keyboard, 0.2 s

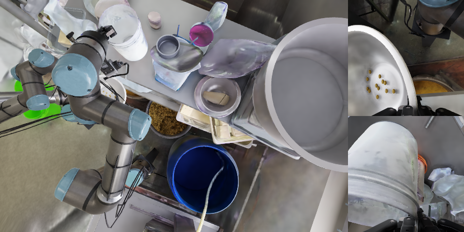R -255 477 342, -16 61 78, -92 20 -35, 7. L -525 883 274, 14 99 -8, -83 16 54, 5. Camera 1187, 0 100 9, 100 0 0

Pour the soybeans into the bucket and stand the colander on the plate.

R> a26 r20 s32 i1 q6 l3 x7 L> x5
